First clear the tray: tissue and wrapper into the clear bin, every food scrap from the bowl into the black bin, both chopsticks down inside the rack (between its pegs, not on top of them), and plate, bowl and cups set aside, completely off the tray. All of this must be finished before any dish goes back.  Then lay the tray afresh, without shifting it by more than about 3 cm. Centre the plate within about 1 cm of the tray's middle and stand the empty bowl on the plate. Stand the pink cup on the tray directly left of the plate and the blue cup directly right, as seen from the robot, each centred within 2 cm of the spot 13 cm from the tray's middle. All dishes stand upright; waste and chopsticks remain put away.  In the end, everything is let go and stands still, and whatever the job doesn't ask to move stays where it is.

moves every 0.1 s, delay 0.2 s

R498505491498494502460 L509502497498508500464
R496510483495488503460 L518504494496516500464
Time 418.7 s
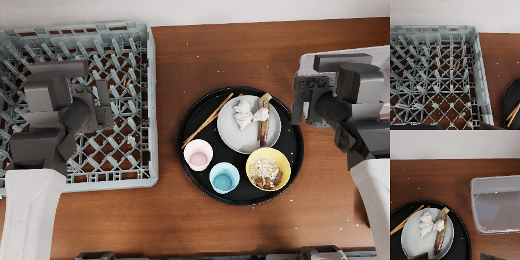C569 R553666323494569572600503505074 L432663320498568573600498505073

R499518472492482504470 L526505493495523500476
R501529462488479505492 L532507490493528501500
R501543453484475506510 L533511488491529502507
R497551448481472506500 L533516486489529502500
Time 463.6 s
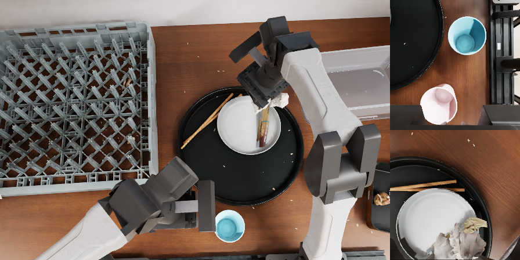C569 R538697342481597516576504565048 L474689267532595504503503400020

R536485511502515505490 L496498501502498500500
R537492513502516505490 L496500501
R540498514501517505490 L497501500
R541503515501517504490 L497502500
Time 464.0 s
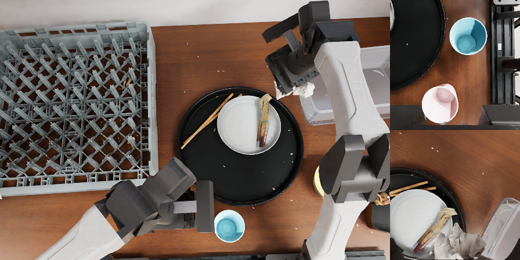C569 R552687348481594528586503551048 L474688268534594506503506400020

R540505518502516504490 L498502499
R539508520502516504490 L498502499
R531514517500512504490 L498502499
R533519518501512503490 L498502499
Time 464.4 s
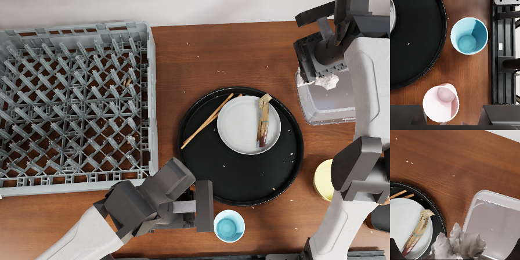C569 R564682352484592536593502538048 L474688268533594507503506400020

R536522518501513503490 L498502499
R542522522503514503490 L498502499
R536521523504512502490 L498502499
R538523525506512502490 L498502499
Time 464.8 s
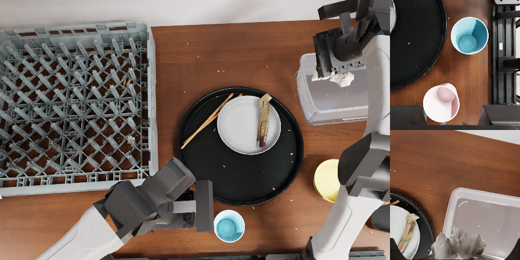C569 R574682354487591540596502527047 L474688268533594507504506400020

R538526526506512501490 L499502499
R542531528507513501490 L499502499
R538533525505512501490 L499502499
R536542523504511500490 L499502499
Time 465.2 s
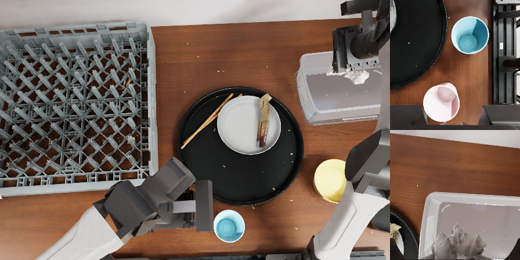C569 R584682358491588547599501516047 L473688268533594507504506400020

R532551521504510499490 L499502499
R532560519504510498490 L499502499
R525568512501508499490 L499502499
R520567508500507499490 L499502499
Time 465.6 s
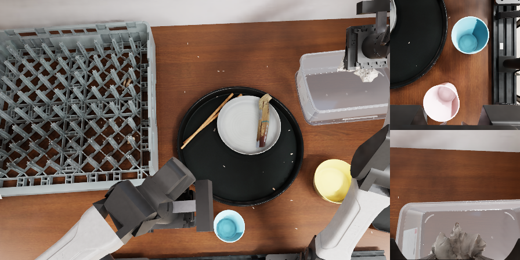C569 R593688362496585553600500508047 L473688268533594507504506400020

R516554508500505499490
R512556504499505499490
R511559500498504499490
R510554498497504499490
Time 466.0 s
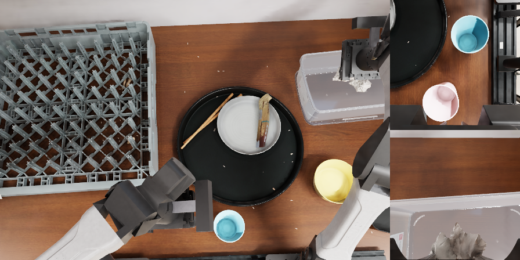C569 R595701363497585553600501505047 L473688268533594507504506400020

R509551497496504500490
R510548499497504499490
R509548496496504500490
R507551491494504500490
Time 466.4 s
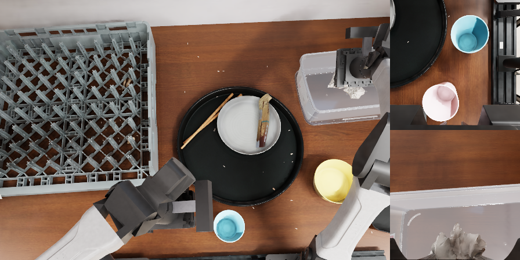C569 R595709362496586552600501505047 L473688268532594507504506400020

R507545492494504500518
R508538493495504500518
R509532496497504499517
R509530496497504499500
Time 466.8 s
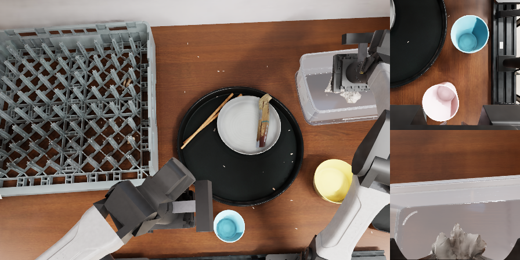C569 R594715361496587550600502505055 L473688268532594507504505400020

R509530495496504499500
R508529495496504500500
R508529495496504500500
R508529495496504500500
